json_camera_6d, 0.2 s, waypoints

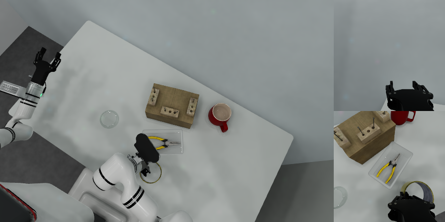R -85 204 866, 16 16 97, 60 77 -22, 6. L -473 -234 910, 33 -93 14, 94 32 -14, 62. Camera 986, 1 -28 -96
{"right": {"position": [-0.085, 0.204, 0.866], "rotation": [0.785, -0.619, -0.030, 0.598, 0.770, -0.223], "gripper": 0.006}, "left": {"position": [-0.473, -0.234, 0.910], "rotation": [-0.085, -0.173, -0.981, 0.939, 0.315, -0.137], "gripper": 0.062}}

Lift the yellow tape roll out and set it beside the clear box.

{"right": {"position": [-0.087, 0.211, 0.890], "rotation": [0.787, -0.616, -0.028, 0.596, 0.772, -0.220], "gripper": 0.000}, "left": {"position": [-0.473, -0.234, 0.910], "rotation": [-0.085, -0.173, -0.981, 0.939, 0.315, -0.137], "gripper": 0.062}}
